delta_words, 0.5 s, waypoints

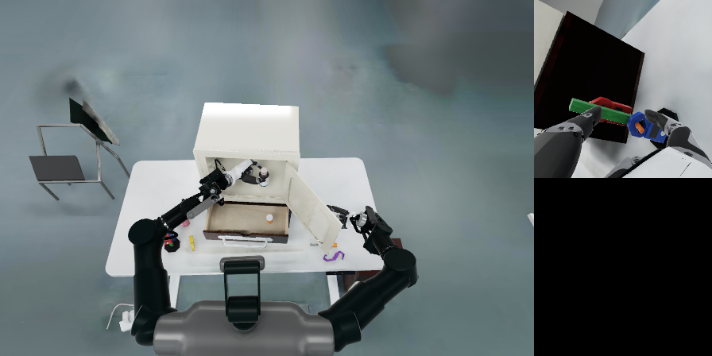R 285 1150 648, -76 31 57, 49 85 20, 42, tips 10 107 204, 8 175 212, -5 121 139, -23 127 137, -41 133 146. L 1 956 679, 86 51 3, -4 1 100, 34, tips 4 107 200, 6 169 204, 14 120 137, 31 123 129, 49 129 136. Camera 1267, 1 82 57, 100 -1 0

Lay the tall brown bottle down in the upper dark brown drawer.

R right 0 open 3t500500500i500499500 L right 29 up 4 near 103 tipaway 18 cw 33 tipleft 10 close 34
